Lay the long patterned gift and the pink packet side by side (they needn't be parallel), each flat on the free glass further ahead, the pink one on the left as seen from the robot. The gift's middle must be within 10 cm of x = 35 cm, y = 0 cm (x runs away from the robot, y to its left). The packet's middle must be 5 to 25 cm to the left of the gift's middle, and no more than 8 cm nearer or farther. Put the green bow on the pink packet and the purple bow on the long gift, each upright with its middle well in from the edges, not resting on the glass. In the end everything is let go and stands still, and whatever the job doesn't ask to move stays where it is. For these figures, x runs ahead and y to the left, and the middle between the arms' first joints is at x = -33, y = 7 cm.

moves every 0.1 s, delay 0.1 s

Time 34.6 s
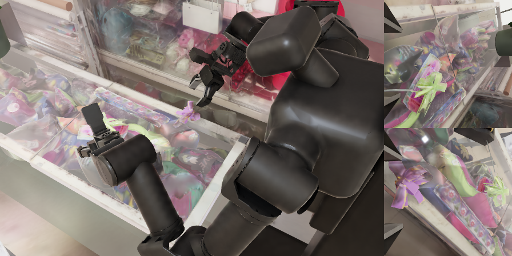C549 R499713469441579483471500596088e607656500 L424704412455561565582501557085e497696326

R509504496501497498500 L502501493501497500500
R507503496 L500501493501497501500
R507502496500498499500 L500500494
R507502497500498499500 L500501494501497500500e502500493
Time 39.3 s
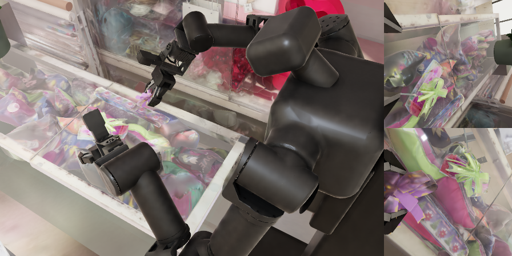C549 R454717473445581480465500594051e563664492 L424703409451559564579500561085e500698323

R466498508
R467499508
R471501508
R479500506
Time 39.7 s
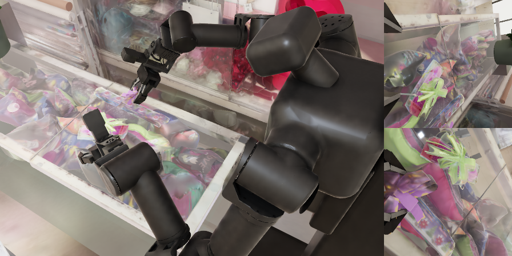C549 R442717477445581480465500594051e552661487 L424703409451559564579500561085e500698323

R486506504
R490510503e491505490
R493512502
R494511499
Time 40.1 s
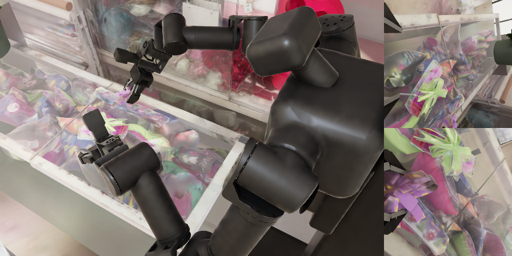C549 R437720478445581480465500594051e547660484 L424703409451559564579500561085e500698323

R497507500
R500507500
R500507500
R501509500
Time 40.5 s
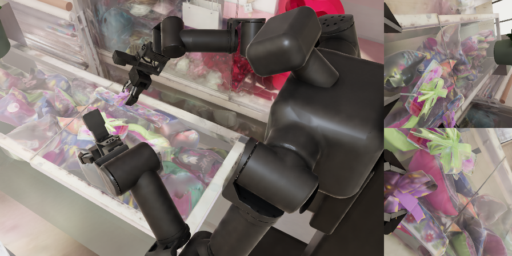C549 R436722478445581480466500594051e546661482 L424703409451559564579500561085e500698323

R500508499
R500508499
R501508499
R501506500
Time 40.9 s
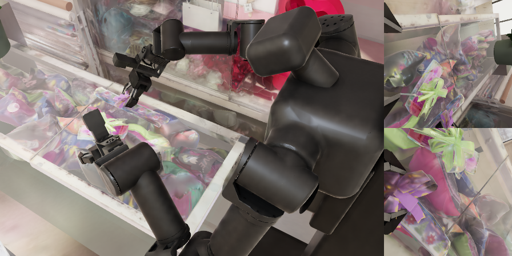C549 R436724478445581480466500594051e546662482 L424703409451559564579500561085e500698323

R501503500
hold
hold
hold
R500501499500500500533
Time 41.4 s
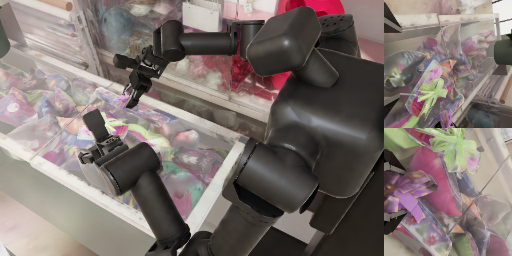C549 R436725478445581480466500594051e546662482 L424703409451559564579500561085e500698323

R500501500500500500533
R500501499500500500528
R500501500500500500510
hold
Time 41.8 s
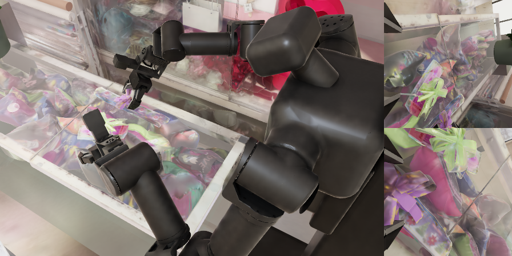C549 R436725478445581480466500594082e546662482 L424703409451559564579500561085e500698323

hold
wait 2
R502489501
R504478501
R509464506
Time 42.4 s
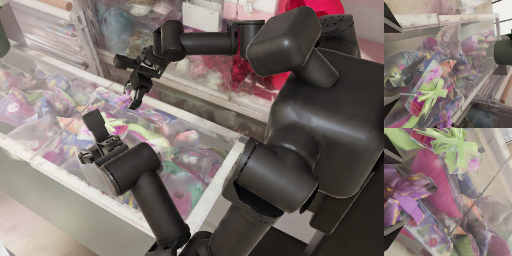C549 R437722478446581480466500594082e548661483 L424703409451559564579500561085e500698323

R514458509
R520458512
R524459512
R525463513
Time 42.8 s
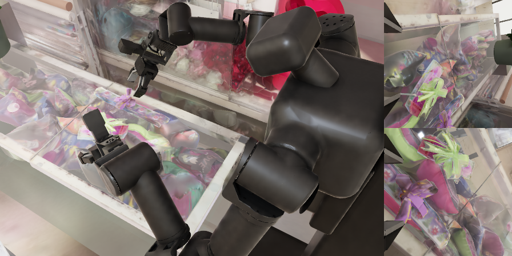C549 R445707480446581479465501594082e554657490 L424703409451559564579500561085e500698323

R523465512
R513479507
R503490504
R500498501
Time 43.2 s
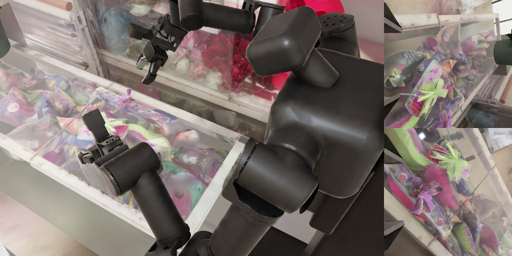C549 R451699483445581480466500594082e559655494 L424703409451559564579500561085e500698323

R500498501
R500498501
R500498501
hold
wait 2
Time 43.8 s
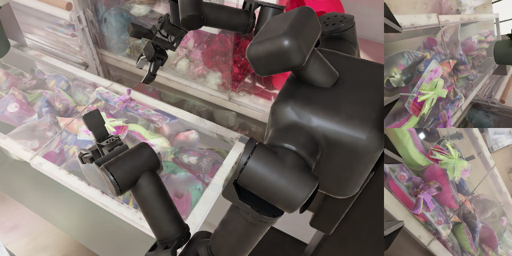C549 R451699484445581480466500594082e559655494 L424703409451559564579500561085e500698323

hold
hold
hold
hold
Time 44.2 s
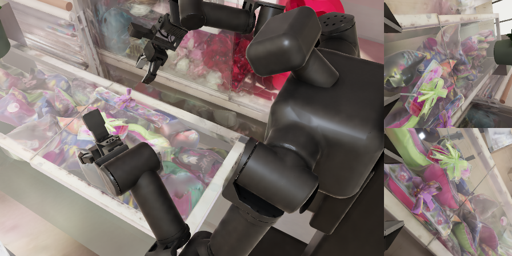C549 R451699484445581480466500594082e559654494 L424703409451559564579500561085e500698323

hold
hold
hold
hold
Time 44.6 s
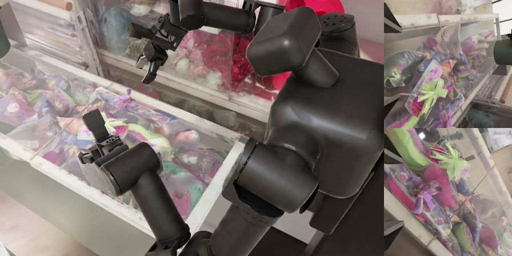C549 R451699484445581480466500594082e559654494 L424703409451559564579500561085e500698323

hold
hold
hold
hold
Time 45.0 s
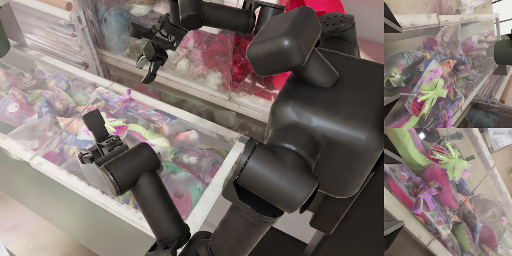C549 R451699484445581480466500594082e559654494 L424703409451559564579500561085e500698323

done
